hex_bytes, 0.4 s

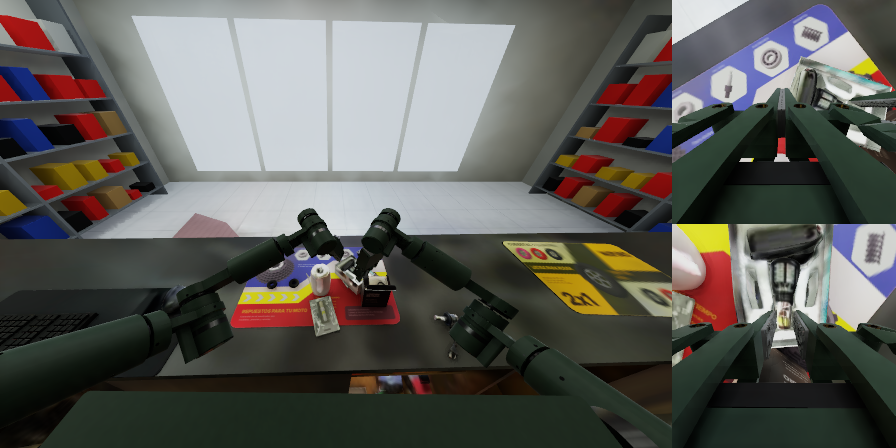R 109 607 486, -10 97 23, 80 -6 60, 22. L 18 578 557, 26 87 42, 85 0 -53, 0. Base. Camera 661, 1 58 81, 100 -1 0

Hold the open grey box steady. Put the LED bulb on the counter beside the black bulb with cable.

7EF8048AE7EC79180DB907DB80184D800800800FFF800800800
